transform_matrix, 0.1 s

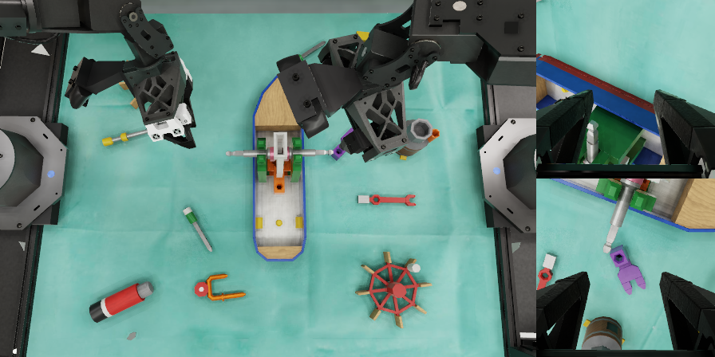R 42 -91 180, -10 22 -97, 93 36 -1, 48. L 55 139 106, -44 -20 -88, 88 12 -47, 43. Camera -133 2 687, 19 1 -98, 1 -100 -1
right matrix: -0.345 0.933 -0.097 0.042 0.907 0.359 0.220 -0.091 0.240 -0.012 -0.971 0.180; gripper: 0.048
left matrix: -0.199 0.876 -0.440 0.055 0.973 0.123 -0.196 0.139 -0.117 -0.467 -0.877 0.106; gripper: 0.043

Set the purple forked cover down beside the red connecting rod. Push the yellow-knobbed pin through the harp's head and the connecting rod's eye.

right matrix: -0.453 0.883 -0.125 0.045 0.857 0.470 0.214 -0.109 0.247 -0.010 -0.969 0.157; gripper: 0.047
left matrix: -0.224 0.880 -0.418 0.063 0.972 0.171 -0.162 0.179 -0.071 -0.442 -0.894 0.097; gripper: 0.044
